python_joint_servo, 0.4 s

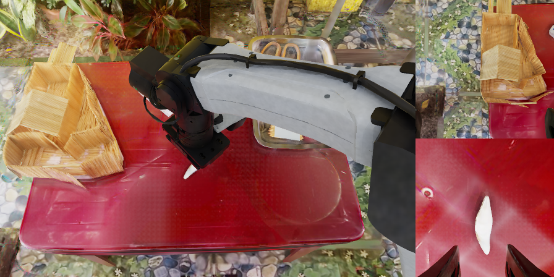R joints 51 125 100 -64 0 99, 269 18 55, 1 2 -100, -74 -67 -2, 38. L joints 14 77 98 -83 6 12, 277 360 318, 47 1 -88, 1 -100 -1, 98. Camera 45 1 568, 45 -1 -89, -2 -100 0
right.servo_j([0.885, 2.189, 1.747, -1.112, -0.002, 1.723])
right.gripper.move(0.038)
left.servo_j([0.239, 1.348, 1.711, -1.455, 0.096, 0.204])
left.gripper.move(0.098)

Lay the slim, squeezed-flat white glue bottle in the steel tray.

right.servo_j([0.883, 2.238, 1.683, -1.010, 0.000, 1.728])
